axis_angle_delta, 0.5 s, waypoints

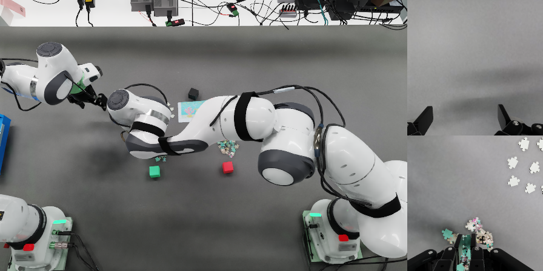R 319 164 54, 5 -8 -100, 55 -83 9, 16. L 459 396 83, 0 0 -100, -14 -99 0, 89. Camera -80 -29 1024, 40 -3 -92, -3 -100 2

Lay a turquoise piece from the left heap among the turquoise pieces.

right position: 9.5 -18.5 -0.4; rotation: 0.22 0.22 0.95 12.8; gripper: 1.6
left position: 0.0 0.0 0.0; rotation: -0.27 0.84 -0.48 0.1; gripper: 8.9
